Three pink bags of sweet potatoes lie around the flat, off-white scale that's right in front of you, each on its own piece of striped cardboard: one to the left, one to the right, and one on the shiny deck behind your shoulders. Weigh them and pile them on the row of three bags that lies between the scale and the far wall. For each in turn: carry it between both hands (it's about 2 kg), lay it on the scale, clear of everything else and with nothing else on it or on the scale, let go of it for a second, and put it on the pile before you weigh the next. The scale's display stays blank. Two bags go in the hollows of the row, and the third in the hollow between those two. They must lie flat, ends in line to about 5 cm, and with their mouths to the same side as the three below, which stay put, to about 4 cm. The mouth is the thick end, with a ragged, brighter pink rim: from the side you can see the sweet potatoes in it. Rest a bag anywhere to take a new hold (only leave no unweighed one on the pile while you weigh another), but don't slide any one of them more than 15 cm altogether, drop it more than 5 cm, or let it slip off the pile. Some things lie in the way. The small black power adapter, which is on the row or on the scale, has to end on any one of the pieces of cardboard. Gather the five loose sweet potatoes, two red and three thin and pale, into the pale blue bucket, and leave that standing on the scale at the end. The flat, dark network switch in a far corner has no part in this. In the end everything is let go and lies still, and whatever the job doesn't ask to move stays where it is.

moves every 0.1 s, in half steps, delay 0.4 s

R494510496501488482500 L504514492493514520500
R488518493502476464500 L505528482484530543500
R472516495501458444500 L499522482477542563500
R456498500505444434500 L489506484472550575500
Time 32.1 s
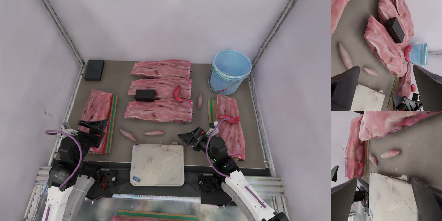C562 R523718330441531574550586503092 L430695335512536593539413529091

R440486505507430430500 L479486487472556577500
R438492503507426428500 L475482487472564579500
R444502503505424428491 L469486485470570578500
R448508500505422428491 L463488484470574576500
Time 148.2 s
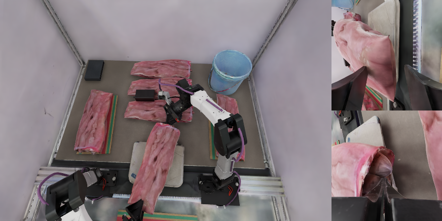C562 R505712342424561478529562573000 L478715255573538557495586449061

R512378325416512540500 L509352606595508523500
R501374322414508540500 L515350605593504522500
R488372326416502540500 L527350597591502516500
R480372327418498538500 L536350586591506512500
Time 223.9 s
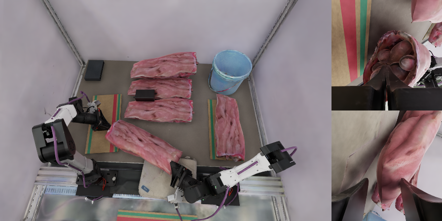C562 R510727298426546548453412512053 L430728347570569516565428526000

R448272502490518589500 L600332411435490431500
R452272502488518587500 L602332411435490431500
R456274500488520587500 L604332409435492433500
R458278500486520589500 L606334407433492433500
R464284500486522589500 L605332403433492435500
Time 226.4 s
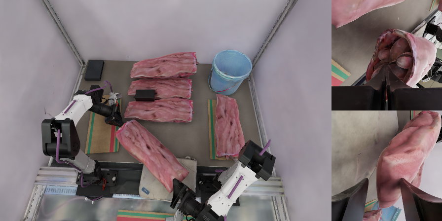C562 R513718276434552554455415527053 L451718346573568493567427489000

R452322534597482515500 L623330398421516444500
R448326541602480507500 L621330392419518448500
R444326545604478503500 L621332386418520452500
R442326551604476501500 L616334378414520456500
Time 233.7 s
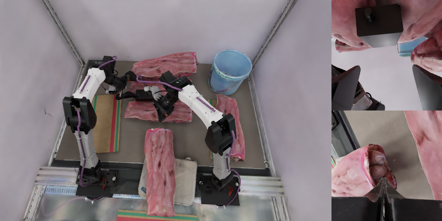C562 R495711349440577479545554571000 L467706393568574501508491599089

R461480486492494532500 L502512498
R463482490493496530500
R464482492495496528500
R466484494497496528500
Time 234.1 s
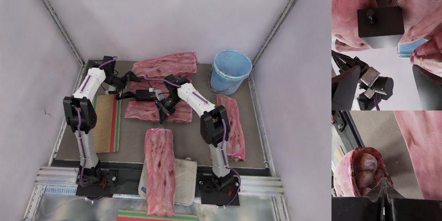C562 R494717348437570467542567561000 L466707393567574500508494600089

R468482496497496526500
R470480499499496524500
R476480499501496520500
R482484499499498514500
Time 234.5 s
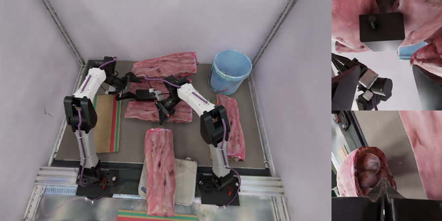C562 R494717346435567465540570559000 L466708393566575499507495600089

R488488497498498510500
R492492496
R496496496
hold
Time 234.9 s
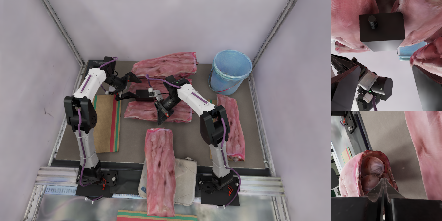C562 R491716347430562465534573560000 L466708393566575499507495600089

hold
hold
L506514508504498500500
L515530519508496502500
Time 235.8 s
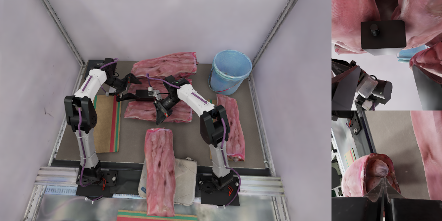C562 R490715346428559464531574559000 L466711393566576499506496600089

L509524512
L505512514506500500460
L504510510504500500460
L502512506502500500460
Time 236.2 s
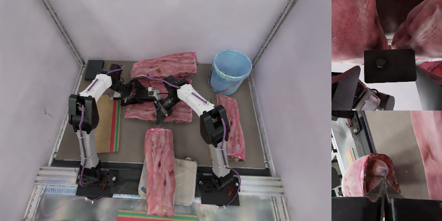C562 R490715346428559464531574559000 L470721391565576498507498600089

L502512504500500500460
L502510504500502500460
L502510502500502500460
L502510502
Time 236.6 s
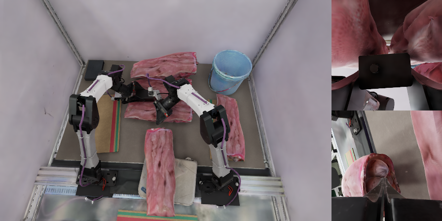C562 R490715346428559464531574559000 L471722392565576499506496600059

L502508502
L502508502
L502508502
L500508502
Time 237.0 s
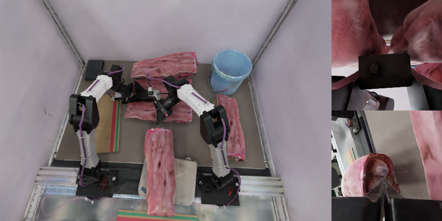C562 R490715346428560464532574560000 L471722392565576499506496600059

L500508502
L500508502
L500508502
L500508502
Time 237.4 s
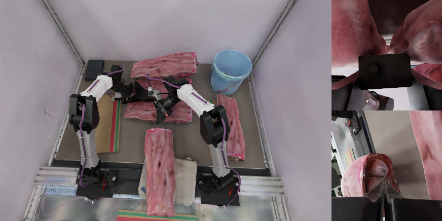C562 R490715347429560464532574560000 L471722392566575499506496600059

L500508502
L500508502
L500508502
L500508502
L500492498498500504490
L500476494496500504490
L494460494498500506490
L488444493502502506490
L447440487504496508490
L411438480504492508490
L367440472504486508490
L324442466504480510490
L310442465507478512490
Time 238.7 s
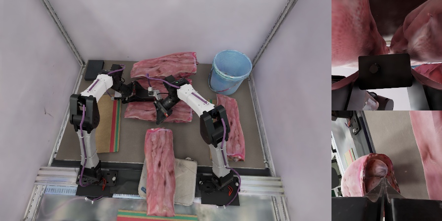C562 R490715347429560464532574560000 L470722392563578498506497600059

L318442467511478512490
L328454470513480515490
L330464472515480517490
L350494469511482521490
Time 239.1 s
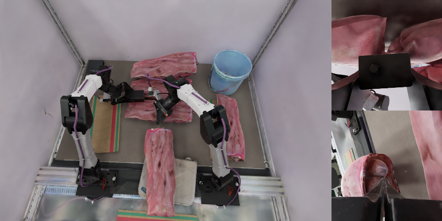C562 R490715347429560464532574560000 L451722391559581502496500600059

L366518464507484524490
L418538464503494522490
L455544470503500520490
L485530485507504514490
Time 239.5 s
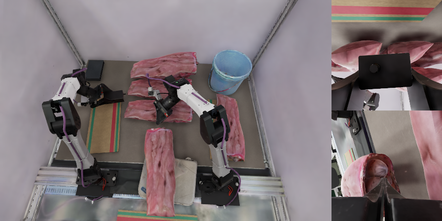C562 R490715347429560464532574560000 L423724390551585512481497598059

L496522492506504510490
L500510498506504504490
L504508498504504502490
L504500496
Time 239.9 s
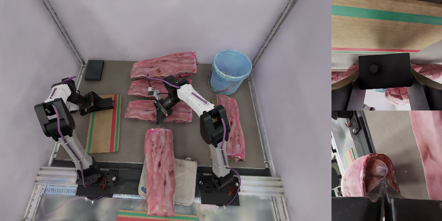C562 R490715347429560464532574560000 L408736383540591511474500597059

L506498492
L506494492500504498532
L506492490500504498532
L506492490500504498531
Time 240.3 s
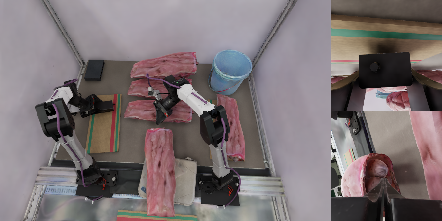C562 R490715347429560464532574560000 L408740383538591513475497597059

L506488490
L504486490
L504486492
L504486492
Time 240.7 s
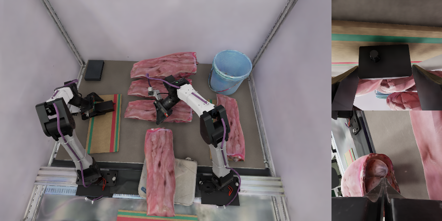C562 R490715347429560464532574560000 L408741384539591513475497597090

L504486494
L502488496
L502488500
L500488502
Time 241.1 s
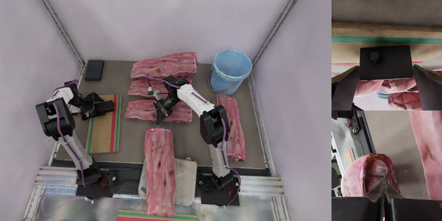C562 R490715347429560464532574560000 L408741383539591512476497597090

L500490504
L498494502
hold
hold
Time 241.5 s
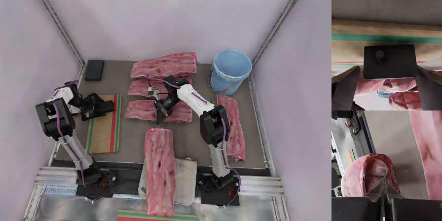C562 R490715347429560464532574560000 L408740382540591511477498597090

hold
L502486490496500498500
L501472478490500496500
L487448487494500502500
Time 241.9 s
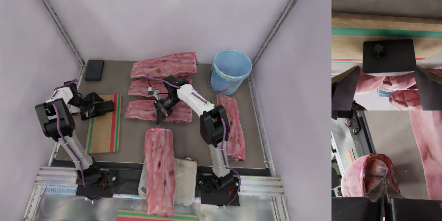C562 R490715347429560464532574560000 L409739382540591512477497597090

L470428503502498510500
L468436504507500524500
L473454487504502534500
L499480442496508544495
L524498407490510551495
L545526388487514553491
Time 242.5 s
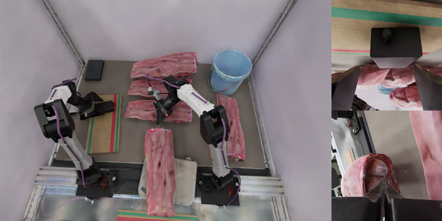C562 R490715347429560464532574560000 L409733381540591510477500597090

L543538398491514555495
L527558433494512548500
L516576459494510542500
L498576492497502530500
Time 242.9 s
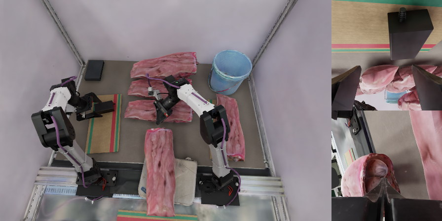C562 R490715347429560464532574560000 L411728370525597508483496598085

L486570509501496522500
L479558515501492516500
L479556511499492512500
L476558499493494514500
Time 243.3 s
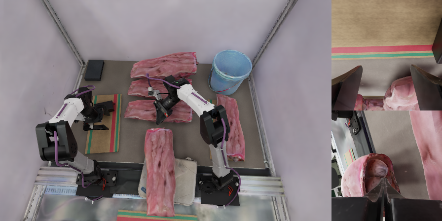C562 R490715347429560464532574560000 L421734355508600500496500600081

L471558487487496517500
L459548488487496521500
L450536492489496525500
L440526497495498522500
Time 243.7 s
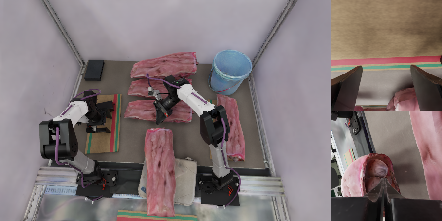C562 R490715347429560464532574560000 L421740354504600500496500600081

L426526496495498524500
L418526496495500524500
L422524494493502522500
L428524491493506520500
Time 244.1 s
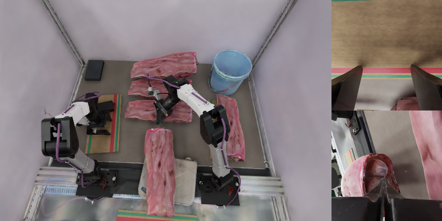C562 R490715347429560464532574560000 L420744353502600496497504600081

L432524491493508518500
L441524491493506516500
L454524492491504516500
L480522495492504508500
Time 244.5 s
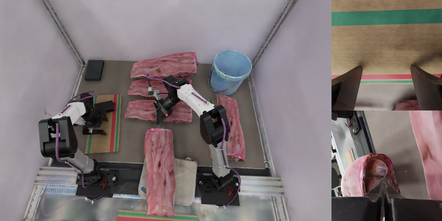C562 R490715347429560464532574560000 L414744353500600498496502600081

L498520498492502502500
L500510508498502498500
L505498516502502496500
L501478516
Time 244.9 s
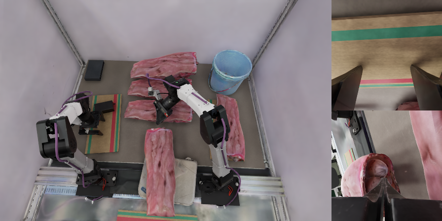C562 R490715347429560464532574560000 L410744353498600499499501600081

L499460514
L493462514
L493472512
L492486506
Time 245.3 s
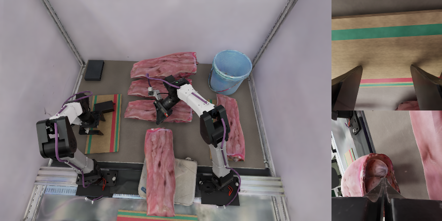C562 R490715347429560464532574560000 L411744353501600499499501600081

L492496506
L490496510
L491496512
L490498510
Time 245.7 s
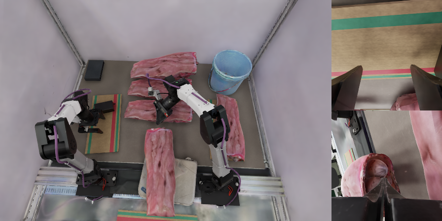C562 R490715347429560464532574560000 L411739353502600499499501600081

L492500508
L494504502
L496506500
L496506498
